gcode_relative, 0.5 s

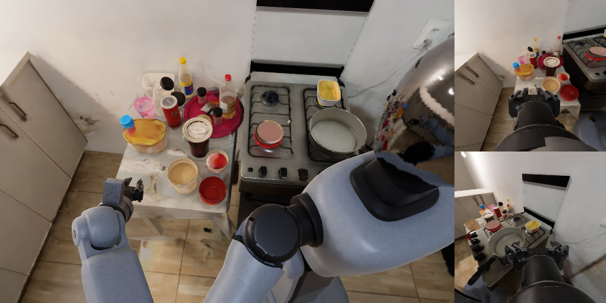R 303 -458 383, 75 31 -59, 39 -92 1, 102. L 351 487 322, 72 -19 -67, -40 -90 -18, 28. Camera -106 342 1113, 49 -18 -85, -33 -94 0

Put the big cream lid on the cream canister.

T2 G91 G1 X93.0 Y-3.5 Z-80.5 A25.1 B-1.8 C-10.5 S27.7
